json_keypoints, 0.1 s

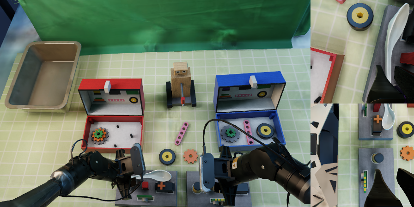R 169 -75 121, 1 42 -91, 100 0 1, 34. L 194 141 37, 10 -41 -91, -97 -23 0, 26. Camera -2 5 851, 49 10 -87, 5 -100 -8
{"right": {"points": [168.0, -125.9, 230.2, 141.7, -75.2, 121.2, 195.8, -74.9, 121.7]}, "left": {"points": [181.7, 190.3, 146.0, 171.4, 136.1, 36.9, 216.4, 146.9, 37.1]}}

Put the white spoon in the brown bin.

{"right": {"points": [167.9, -117.9, 212.5, 141.1, -67.4, 103.6, 195.4, -66.8, 104.0]}, "left": {"points": [181.7, 190.3, 146.0, 184.2, 139.2, 37.0, 203.6, 143.8, 37.0]}}
